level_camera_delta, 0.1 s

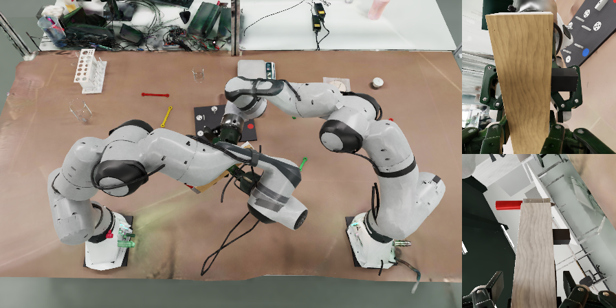R -43 1036 458, -23 -1 -97, 48 87 -13, 75. L -17 1026 472, -61 43 66, 50 86 -11, 45. Camera 1286, 0 89 45, 100 0 0

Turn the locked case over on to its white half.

R498503500501500500499 L504495503502502499460
